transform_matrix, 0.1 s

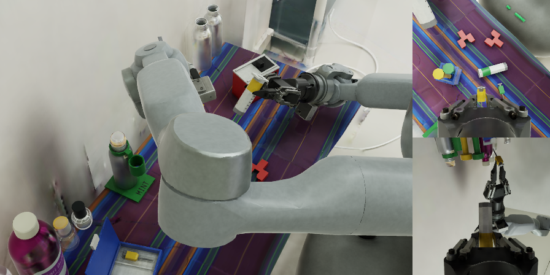R 419 -76 236, 44 76 48, -89 45 10, 25. L 456 113 160, -13 -14 -98, -73 68 0, 15. Camera 141 676 1068, 29 -55 -78, -89 -46 0
right matrix: 0.141 -0.889 0.436 0.419 0.467 0.448 0.762 -0.076 -0.873 0.096 0.479 0.236; gripper: 0.025
left matrix: -0.671 -0.731 -0.127 0.456 -0.717 0.682 -0.140 0.113 0.188 -0.003 -0.982 0.160; gripper: 0.015

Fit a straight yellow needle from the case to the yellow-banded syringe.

right matrix: 0.142 -0.888 0.437 0.419 0.469 0.449 0.761 -0.076 -0.872 0.097 0.480 0.236; gripper: 0.000
left matrix: -0.598 -0.782 -0.178 0.455 -0.758 0.623 -0.193 0.083 0.262 0.020 -0.965 0.169; gripper: 0.000
